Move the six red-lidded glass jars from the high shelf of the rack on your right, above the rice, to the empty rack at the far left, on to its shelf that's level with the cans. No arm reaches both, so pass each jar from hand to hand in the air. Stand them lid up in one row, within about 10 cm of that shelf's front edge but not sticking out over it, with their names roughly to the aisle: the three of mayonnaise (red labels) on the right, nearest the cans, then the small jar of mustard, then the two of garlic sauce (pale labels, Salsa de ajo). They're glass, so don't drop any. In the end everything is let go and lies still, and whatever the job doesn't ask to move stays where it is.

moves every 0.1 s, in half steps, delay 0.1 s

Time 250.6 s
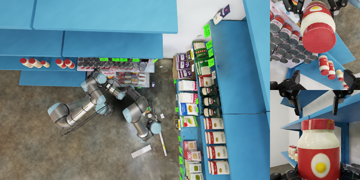C578 R414861353419500558559500581070 L405834359450576541436500423087

R466484523
R466484523
R473488518
R474488518
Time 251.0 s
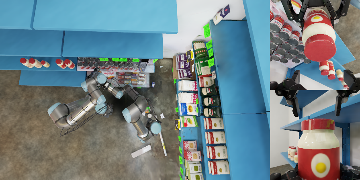C578 R410859355419500559559500581070 L405834359450576541436500423087

R476488517
R478488514
R479486514
R483486512
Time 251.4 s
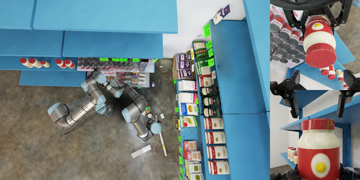C578 R408858357419500559559500581070 L405834359450576541436500423087

R485484512
R487484511
R489484510
R490486508
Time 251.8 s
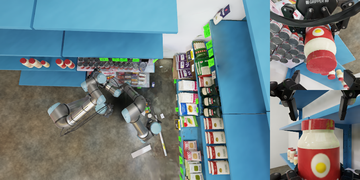C578 R406856358419500559559500581070 L405834359450576541436500423087

R492486507
R494486506
R494486506
R495486504
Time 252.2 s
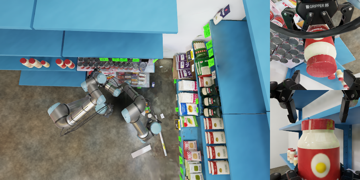C578 R405855359419500559559500581070 L405834359450576541436500423087

R495486504
R497486503
R497486503
R497486503
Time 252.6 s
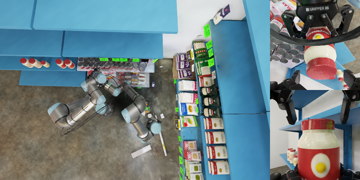C578 R404854360419500559559500581070 L405834359450576541436500423087

R499486503
R499486503
R499486503
R499486503
